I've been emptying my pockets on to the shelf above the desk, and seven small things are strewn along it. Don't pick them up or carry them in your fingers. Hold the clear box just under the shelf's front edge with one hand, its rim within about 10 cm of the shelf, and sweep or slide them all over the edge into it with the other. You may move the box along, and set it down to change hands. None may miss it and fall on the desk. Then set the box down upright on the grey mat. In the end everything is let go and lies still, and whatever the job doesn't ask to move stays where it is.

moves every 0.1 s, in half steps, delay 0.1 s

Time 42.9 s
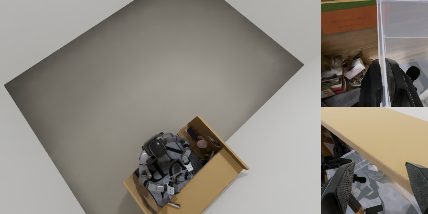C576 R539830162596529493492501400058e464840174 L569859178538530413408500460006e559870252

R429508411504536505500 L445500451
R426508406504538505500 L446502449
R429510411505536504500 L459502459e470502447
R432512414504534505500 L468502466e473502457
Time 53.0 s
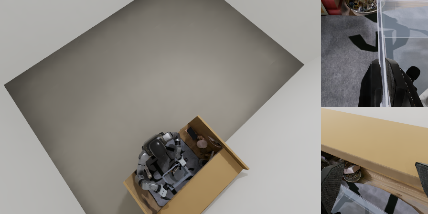C576 R525830151590521462461500408082e455847174 L564911191552552432420501440006e541893268

L490542503
L490540503
L492540504
L490536507505502504495
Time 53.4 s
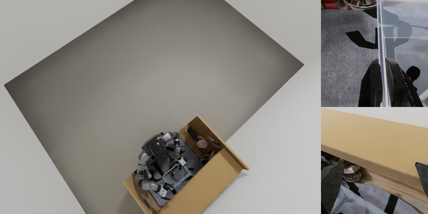C576 R525830151590521462461500408082e455847174 L564914190553549431421500439006e539894269

L486538512509504504495
L484530515514504505524
L482522517514504505524
L482508521514504505524
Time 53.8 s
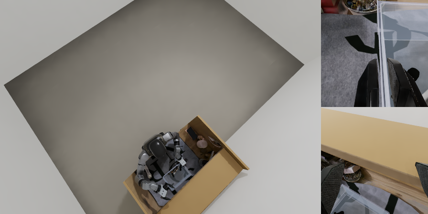C576 R525830151590521462461500408082e455847174 L565914189553547430421499439018e539894269

L479490522512504504510
L484466531509504502518
L483448535504508501514
L495442554496522495531
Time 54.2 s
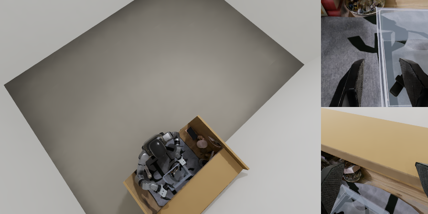C576 R525830151590521462461500408082e455847174 L563908192552549430420499440044e541892271

L504446568490534493524e513456602
L509460564492534491525e504452604
L505464544488528493514
L505482526494516495507
